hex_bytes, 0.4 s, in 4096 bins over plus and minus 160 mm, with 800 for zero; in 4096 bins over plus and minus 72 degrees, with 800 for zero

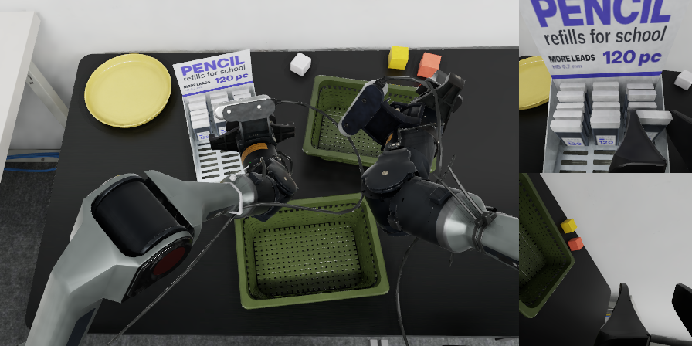R 215 563 377, 38 37 84, 37 -90 23, 45. L -50 728 452, -18 45 88, 98 3 18, 31. Camera 847, -3 91 42, 100 4 0

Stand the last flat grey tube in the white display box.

80080080080080080089B7C480281A7F78057F4897
